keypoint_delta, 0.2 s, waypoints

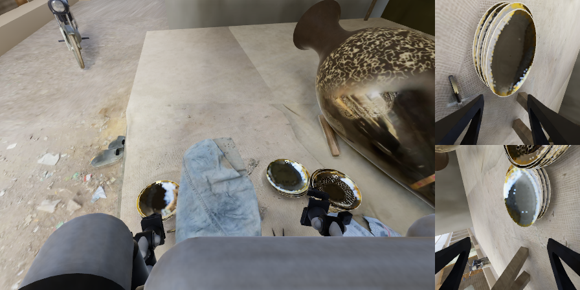R 350 684 366, 16 49 86, -9 87 -48, 89. L -240 758 315, -16 64 75, -14 -77 62, 49. Base. Camera 901, 0 72 69, 100 0 0

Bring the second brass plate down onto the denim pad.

R500500500500496502499504498 L504507501500498503502505497 B500500500
